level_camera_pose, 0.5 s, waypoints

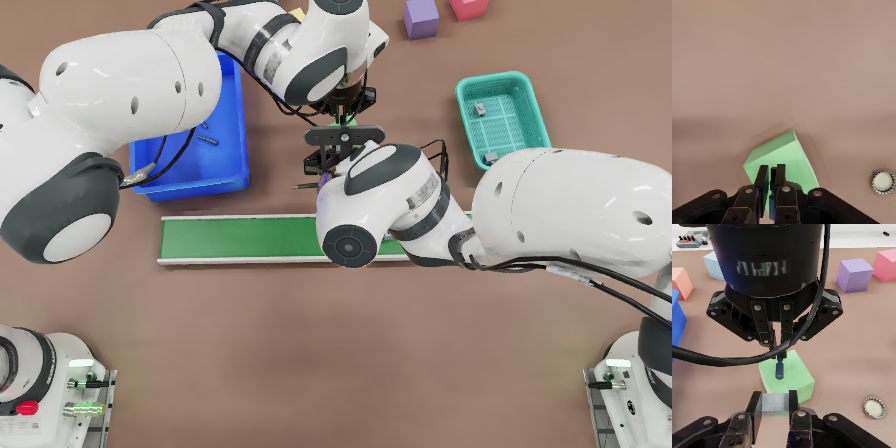R -3 900 468, -3 67 74, 100 1 3, 23. L -6 940 561, 0 100 6, 100 0 1, 8. Camera 1038, -2 94 34, 100 2 0
R499725367497567574600501503023 L499735390500600506600500501008

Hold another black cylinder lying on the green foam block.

R501729369498567574600500503000 L500742391499600505600501503000
